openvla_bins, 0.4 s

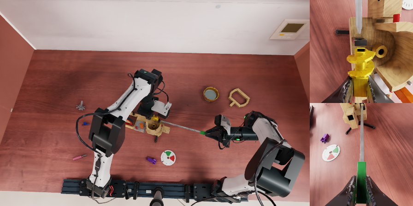R 238 137 831, -83 9 55, 31 -75 58, 12. L -23 62 872, 7 63 77, -34 74 -58, 16. Camera 934, -1 -38 -93

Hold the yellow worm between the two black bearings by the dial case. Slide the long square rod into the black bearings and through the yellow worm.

128 128 128 128 128 128 0 128 131 132 129 124 130 0
